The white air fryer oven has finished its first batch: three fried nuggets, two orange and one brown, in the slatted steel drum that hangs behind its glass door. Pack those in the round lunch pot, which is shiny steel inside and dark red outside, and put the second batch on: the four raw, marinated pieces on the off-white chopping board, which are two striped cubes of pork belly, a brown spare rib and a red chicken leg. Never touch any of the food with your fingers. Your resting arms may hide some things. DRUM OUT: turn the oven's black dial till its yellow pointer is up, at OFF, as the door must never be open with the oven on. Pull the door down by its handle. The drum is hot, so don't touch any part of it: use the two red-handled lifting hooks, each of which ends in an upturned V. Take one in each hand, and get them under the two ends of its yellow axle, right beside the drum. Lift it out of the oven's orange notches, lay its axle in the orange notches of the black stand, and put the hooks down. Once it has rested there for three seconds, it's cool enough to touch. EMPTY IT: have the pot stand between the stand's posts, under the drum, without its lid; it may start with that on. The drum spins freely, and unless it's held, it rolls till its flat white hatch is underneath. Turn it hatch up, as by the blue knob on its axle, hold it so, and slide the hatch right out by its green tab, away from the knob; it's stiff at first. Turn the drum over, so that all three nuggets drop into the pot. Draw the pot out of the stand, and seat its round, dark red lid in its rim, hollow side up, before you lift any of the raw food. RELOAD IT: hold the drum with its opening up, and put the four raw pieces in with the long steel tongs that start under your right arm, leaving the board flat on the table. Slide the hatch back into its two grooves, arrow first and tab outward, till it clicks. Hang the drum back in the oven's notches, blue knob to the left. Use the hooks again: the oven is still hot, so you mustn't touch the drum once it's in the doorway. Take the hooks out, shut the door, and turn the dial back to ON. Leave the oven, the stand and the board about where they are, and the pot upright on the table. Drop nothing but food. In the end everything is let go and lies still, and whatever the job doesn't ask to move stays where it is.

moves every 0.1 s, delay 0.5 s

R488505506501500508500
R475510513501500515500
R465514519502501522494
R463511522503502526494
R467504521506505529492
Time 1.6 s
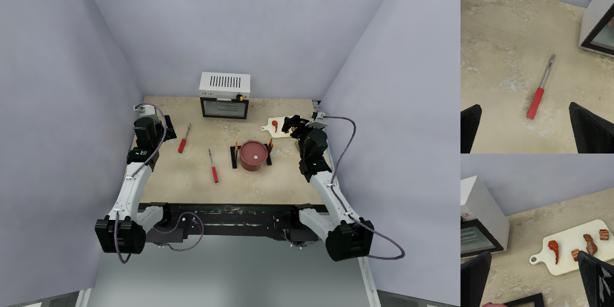C562 R576668386506503600596528494088 L431682381491539592598490514088

R469497522508506531500
R469496522508506532494
R468496523508506532500
R468494523508506532494
R467489524510506533500
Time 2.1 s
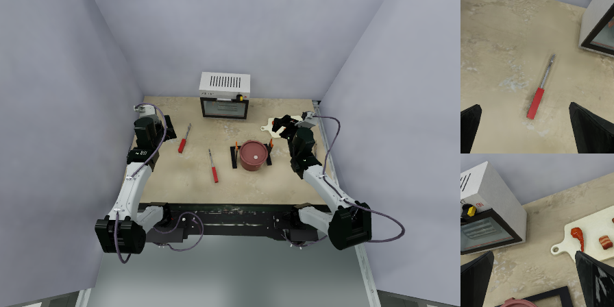C562 R565677391501509600590542495082 L431682381491539592598490514088

R466484525511506534494
R465478527512507535500
R465478527512507535494
R465479526511506535500
R466483525510506534494
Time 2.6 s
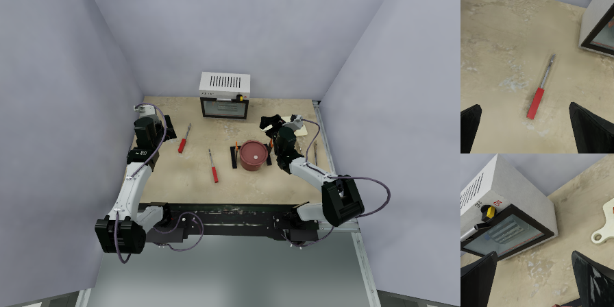C562 R550687398502511599574567492075 L431682381491539592598490514088

R466485525509506534500
R464486525509505534494
R464488525509505534500
R470487528508505531495
R477486529507505527500
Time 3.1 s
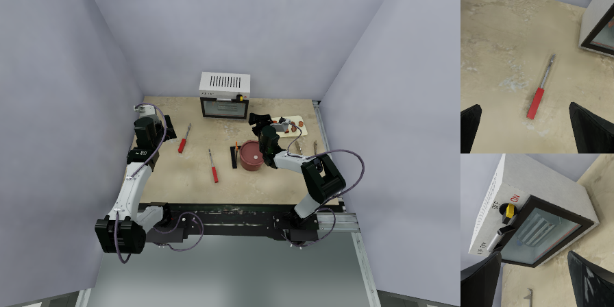C562 R536692407503508600548587492067 L431682381491539592598490514088

R484483528507504522500
R491481519506504517500
R497483517505503511500
R501484517504503508500
R502484519504503506500
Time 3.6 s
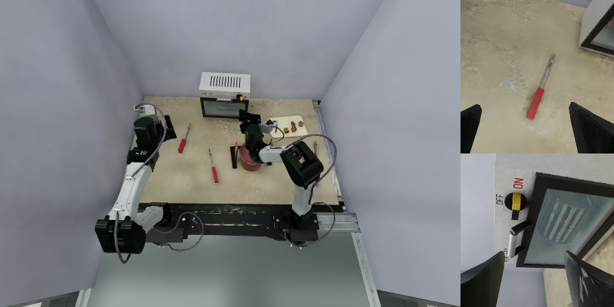C562 R521696416504505600518598494059 L431682381491539592598490514088

R501487518503502504500
R502491516502502503500
R501493515502501502500
R500494515
R499494515
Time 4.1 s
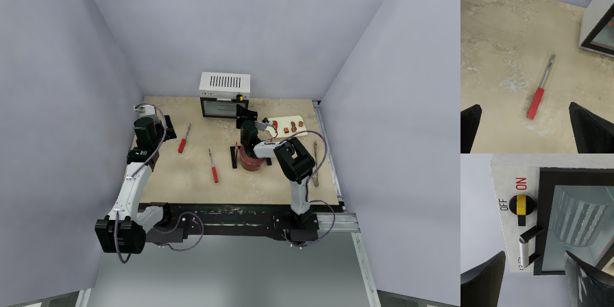C562 R517695423505503600504600497059 L431682381491539592598490514088

R499493513
R499493509
R499493506
R499494505
R499494505
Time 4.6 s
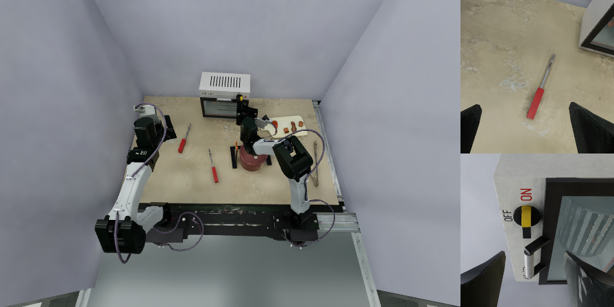C562 R518694427506501600502600499059 L431682381491539592598490514088

R499494505
R499494505
R499494505
R500496504
R500499502
hold
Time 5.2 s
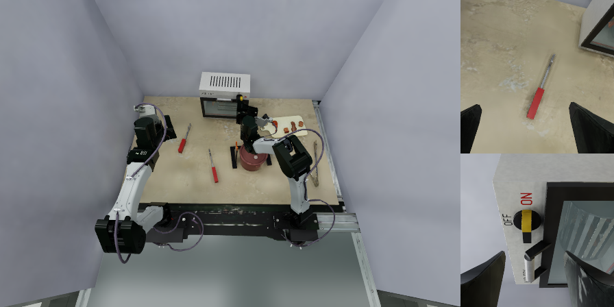C562 R518693428506501600502600499059 L431682381491539592598490514088

hold
hold
hold
hold
R501499506500501501500
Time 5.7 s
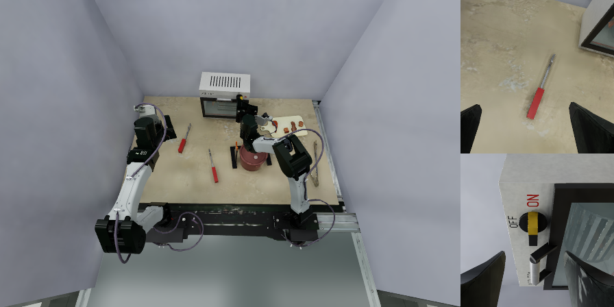C562 R518692430506500600501600500059 L431682381491539592598490514088

R501498510500500502500
R501499511
R502500509
R500501508
R499501507
R499500507
R500501508
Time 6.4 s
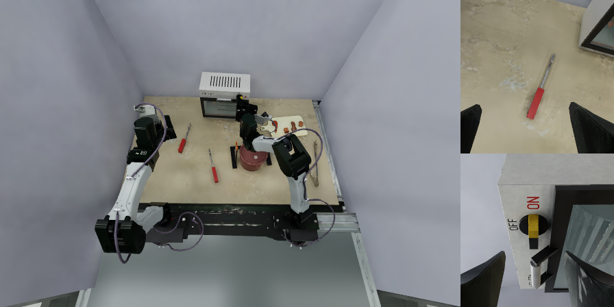C562 R518692431507500600500600500059 L431682381491539592598490514088

R500501507
R500501504
hold
hold
hold
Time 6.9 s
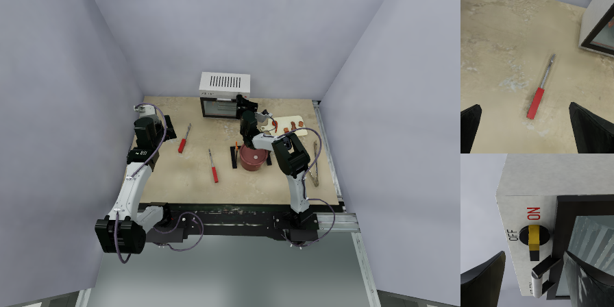C562 R518691435507500600499600500059 L431682381491539592598490514088

hold
R500500500500500500460
R500500500500500500460
R500500500500500500460
R500500500500500500480
R500500500500500500485
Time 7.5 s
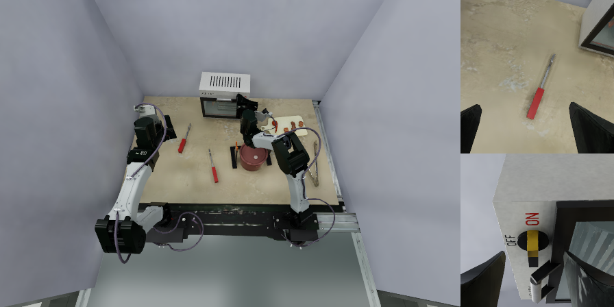C562 R518692436507500600499600500059 L431682381491539592598490514088

R500500500500500500490
R500500500500500500490
R500500500500500500490
R500500500499501487490
R500499500499501473490
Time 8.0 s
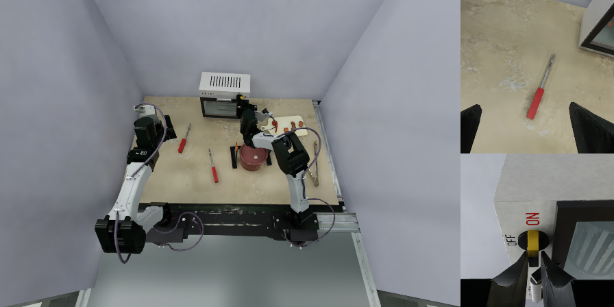C562 R518692436507500600499600500011 L431682381491539592598490514088

R500499500498501461490
R500499500497502452490
R500499500496502448490
R500499500496502446490
R501499501496502445490
R501499500496502445490
R501500500496501445490
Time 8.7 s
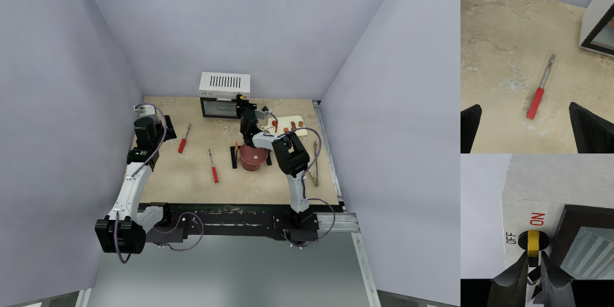C562 R518692436507499600518598500010 L431682381491539592598490514088

R501500500496501446490
R502500501496501446490
R501500500496501446490
R501500501496501446490
R501500501497502446490
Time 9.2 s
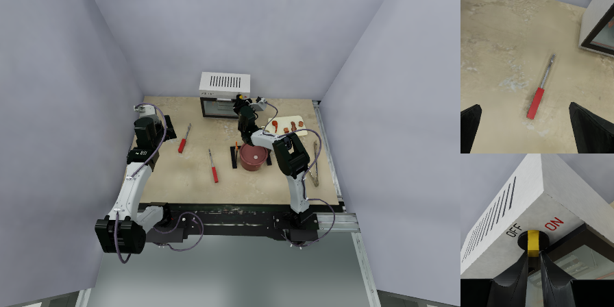C562 R518691436508498600569573496010 L431682381491539592598490514088

R503500501498501460490
R503500501499501474490
R503500501499501486490
R501500500499501492490
R501500500500501493490
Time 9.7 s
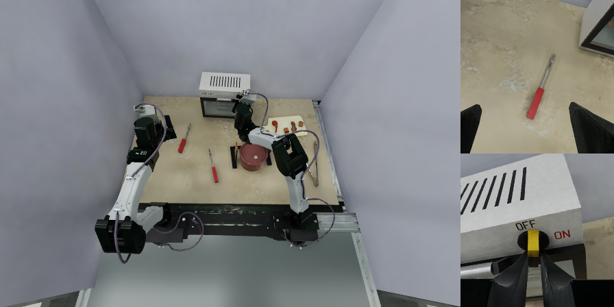C562 R518691436507499600598521494010 L431682381491539592598490514088

R502500500500501493490
R502500501500501493516
R503500501500501493516
R502500501500501493515
R501500500500501496500
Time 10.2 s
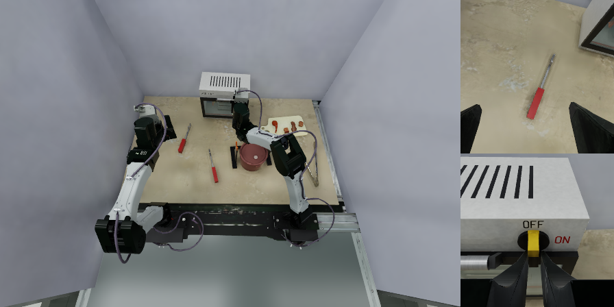C562 R518691436506499600600498494010 L431682381491539592598490514088

R501499500500501497500
R501499500
R501498500
R501498486
R500499472
R504501458496500499500
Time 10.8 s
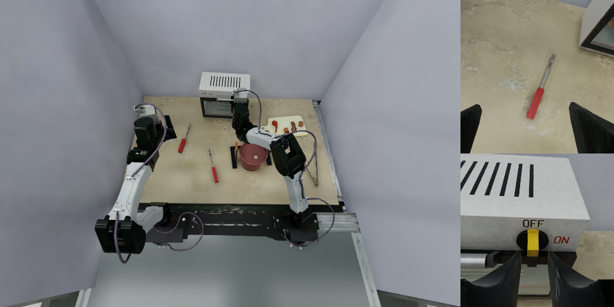C562 R518691436506499600600494494025 L431682381491539592598490514088

R505496448493499500500
R506480458496500502500
R511478461492500504500
R516492461485500502500
R520510454477499500500
R519516449474497498500
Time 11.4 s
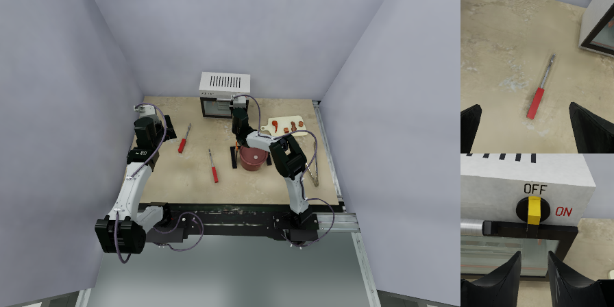C562 R518698430505505600599489495025 L431682381491539592598490514088

R518520447472496498505
R519524446471495498505
R519526445470495498505
R520526444469495498500
R521524444469495497500
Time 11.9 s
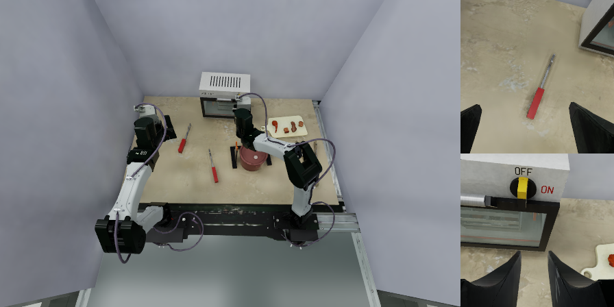C562 R522692417503518598600491498025 L431682381491539592598490514088

R520520445470495498500
R520514446472496499500
R520508448473496500500
R519505448473496500500
R519504448474496500500
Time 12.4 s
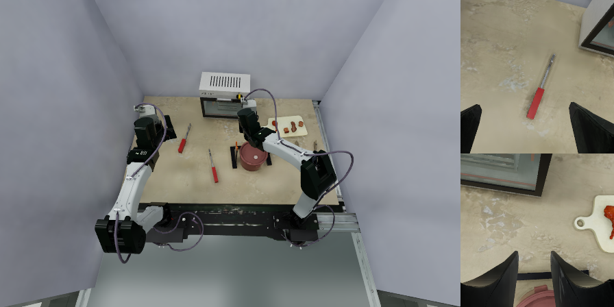C562 R526698400498549587599491508031 L431682381491539592598490514088

R514502460481497500500
R513502462482497500505
R512500466484498501505
R512498468486498501500
R510496474489499501500
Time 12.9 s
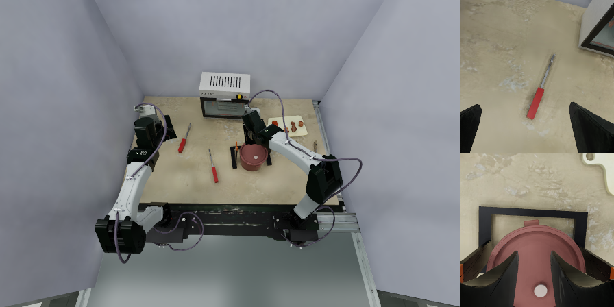C562 R532705383495576564598493517031 L431682381491539592598490514088

R507499482493499501500
R505501489495499501500
R504503493
R504506494497500500500
R504508494
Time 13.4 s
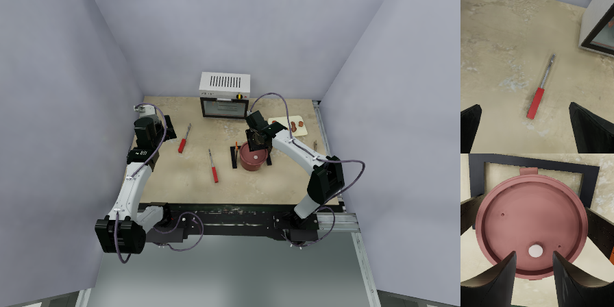C562 R536709371493589545598497521035 L431682381491539592598490514088

R505511494497499499500
R505514494496499498500
R505515494497499498500
R505514495497499498500
R505512495498499498500
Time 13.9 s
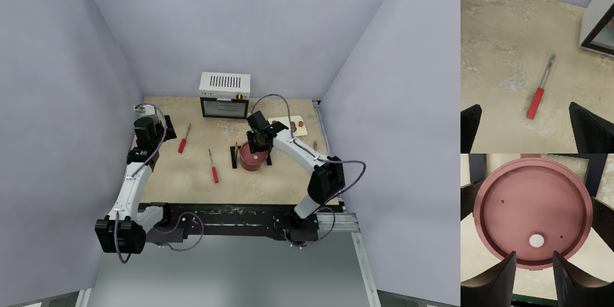C562 R537709368491591540598500522035 L431682381491539592598490514088

R504510497
R504509497
R504509497
R504509496
R504509496
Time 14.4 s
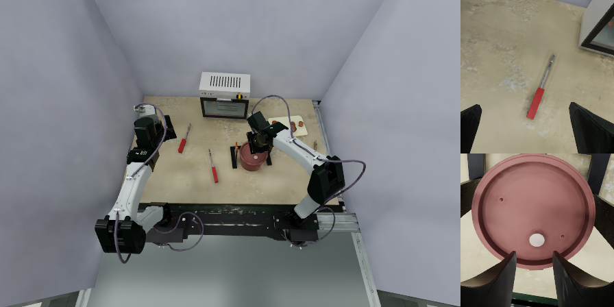C562 R537711367491592538598501522035 L431682381491539592598490514088

R504509497
R504509497
R504509497
R504509496
R504509497
R504508497
R503505498
R503505498
R503505498
R503505498
R503505498
R502504498
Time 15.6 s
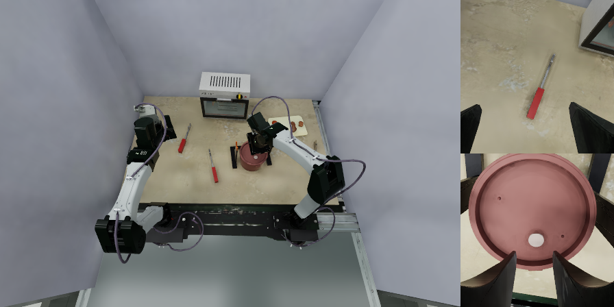C562 R537712367491592538598500522035 L431682381491539592598490514088

R502502500
hold
hold
hold
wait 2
R501506500
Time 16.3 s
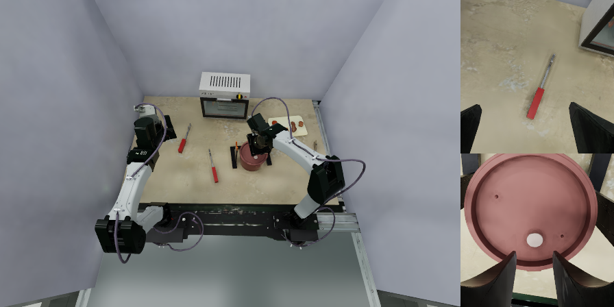C562 R538713366492593537597500523035 L431682381491539592598490514088

R501510500
R501513501
R500510502
R499508504
R498508503
R498509503
R499510502
R499509502
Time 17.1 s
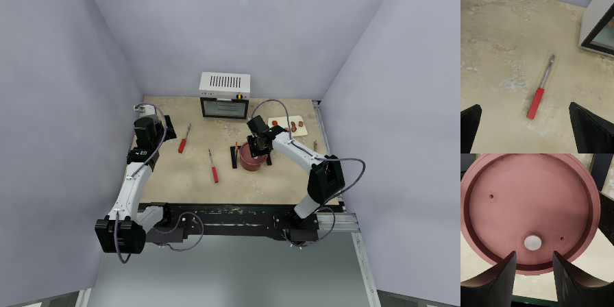C562 R538716366492593536597499523035 L431682381491539592598490514088

R499506502
R499503502
R499502502
R500502501
R500502500
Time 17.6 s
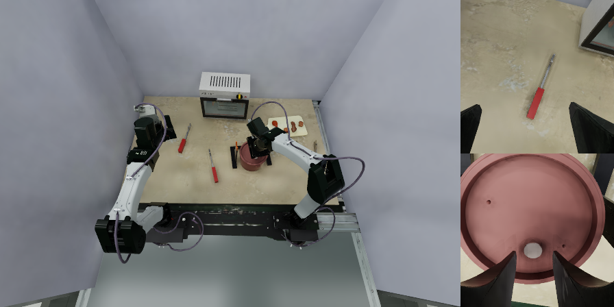C562 R538719366492593537597500523035 L431682381491539592598490514088

R500502500
hold
hold
hold
hold
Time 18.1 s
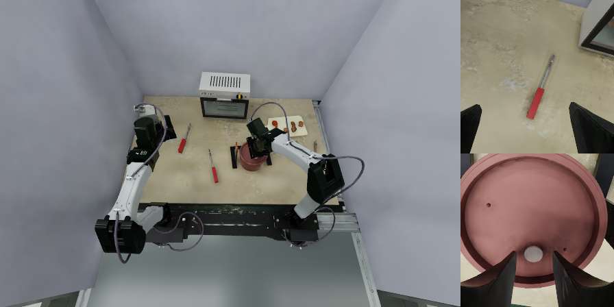C562 R538720367491592537597500523035 L431682381491539592598490514088

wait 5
R500500500500501500465
R500500501500501500465
R500500500500501500477
R500500500500501500482
R500500500500501500481
R500500500500501500481
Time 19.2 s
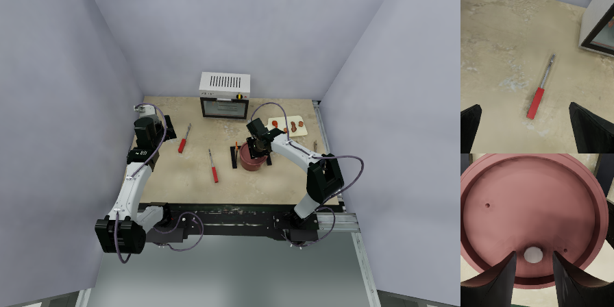C562 R538720367492592537597499523029 L431682381491539592598490514088

R500490500
R499480500
R499472494
R499465490
R501471477
R503475464
R506477457502499501490
R512483452
